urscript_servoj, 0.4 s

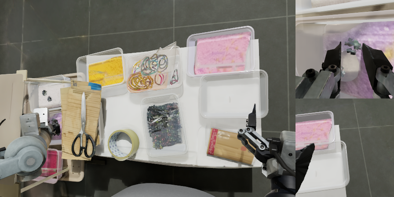R joints 24 12 -94 130 93 10 54, 454 -296 201, 79 -7 -61, -9 -100 0, 92. L joints -26 -43 113 -97 -129 2 -59, 398 428 -3, 23 49 -84, 10 -87 -48, 24. Camera 448 -200 700, 4 33 -94, 1 -94 -33
servoj([0.4235, 0.2161, -1.6474, 2.2723, 1.6201, 0.1746, 0.9454]) # right
rq_move(2) # right
servoj([-0.4488, -0.7431, 1.9662, -1.7004, -2.2451, 0.0411, -1.0322]) # left
rq_move(189) # left

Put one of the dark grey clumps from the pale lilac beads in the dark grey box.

rq_move(0) # right
servoj([-0.4355, -0.7392, 1.9570, -1.6883, -2.2418, 0.0446, -1.0272]) # left
rq_move(255) # left
